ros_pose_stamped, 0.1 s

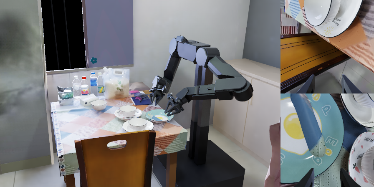R 304 34 90, 48 51 -71, 85 -7 53, 33. L 330 313 137, 78 2 -63, -61 -22 -76, 33. Camera 974 1634 796, -31 -89 -34, -94 33 0
right_pose: {position: {x: 0.3043, y: 0.0340, z: 0.0899}, orientation: {x: 0.626, y: 0.681, z: 0.380, w: 0.006}}
right_gripper: {position: 0.0328}
left_pose: {position: {x: 0.3305, y: 0.3128, z: 0.1370}, orientation: {x: -0.708, y: 0.561, z: -0.331, w: 0.275}}
left_gripper: {position: 0.0328}

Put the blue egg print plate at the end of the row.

right_pose: {position: {x: 0.2372, y: 0.0374, z: 0.0905}, orientation: {x: 0.556, y: 0.727, z: 0.399, w: 0.060}}
right_gripper: {position: 0.0330}
left_pose: {position: {x: 0.3299, y: 0.3110, z: 0.1381}, orientation: {x: -0.708, y: 0.561, z: -0.330, w: 0.273}}
left_gripper: {position: 0.0340}
